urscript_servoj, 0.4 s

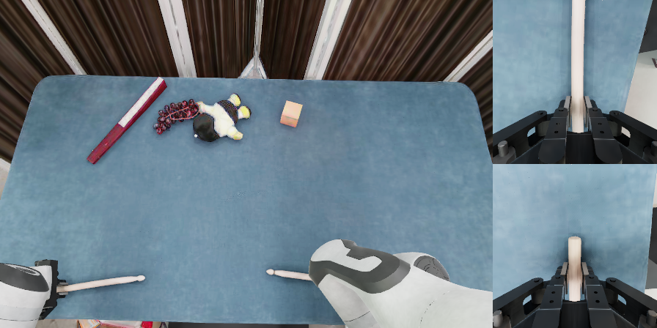R joints 17 4 -9 -171 59 173 -3, 278 -263 25, 1 10 -99, -100 6 0, 14. L joints -2 6 35 -169 -48 167 112, 216 440 25, 2 -10 -99, -97 -23 0, 14. Camera 233 1 880, 37 1 -93, 6 -100 2
servoj([0.2948, 0.0744, -0.1622, -2.9790, 1.0310, 3.0138, -0.0466]) # right
rq_move(212) # right
servoj([-0.0329, 0.1064, 0.6045, -2.9410, -0.8347, 2.9211, 1.9575]) # left
rq_move(212) # left

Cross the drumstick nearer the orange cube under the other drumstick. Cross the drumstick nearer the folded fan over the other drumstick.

servoj([0.1755, -0.1888, -0.2618, -3.0602, 0.1737, 2.8288, 0.5933]) # right
rq_move(255) # right
servoj([0.1639, -0.2586, 0.6838, -3.0106, 0.0107, 2.7146, 1.2831]) # left
rq_move(254) # left
